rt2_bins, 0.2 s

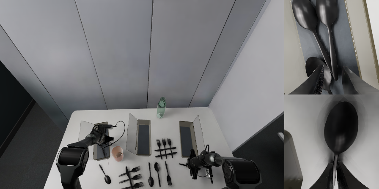R 194 -282 15, 13 15 -98, -98 18 -10, 4. L 378 290 40, 30 9 -95, 4 -100 -9, 22. Camera -62 36 976, 68 -4 -73, -5 -100 1

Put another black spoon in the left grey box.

0 128 128 130 128 129 127 255 128 128 128 128 128 128 194
